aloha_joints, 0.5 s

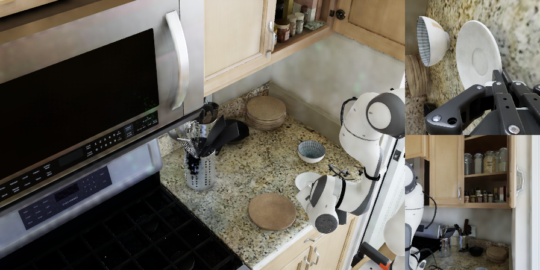R joints -23 29 24 -150 -136 118 76, 472 -94 28, 64 -56 -53, -42 32 -85, 6. Camera -309 922 1353, 64 -42 -65, -55 -83 0
[-0.404, 0.498, 0.411, -2.616, -2.375, 2.063, 1.320, 0.06]

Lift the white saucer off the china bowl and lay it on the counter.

[-0.385, 0.532, 0.397, -2.595, -2.402, 2.032, 1.360, 0.00]
